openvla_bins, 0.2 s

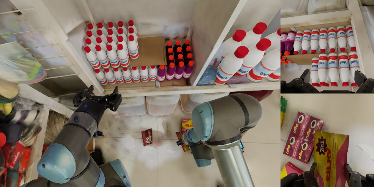R 310 333 1123, 7 37 93, -91 40 -9, 54. L -130 -21 582, 15 -58 80, -99 -9 12, 88. Camera 1253, -7 -37 -93

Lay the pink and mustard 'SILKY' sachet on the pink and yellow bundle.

157 77 144 129 138 152 159 128 128 128 128 128 128 255
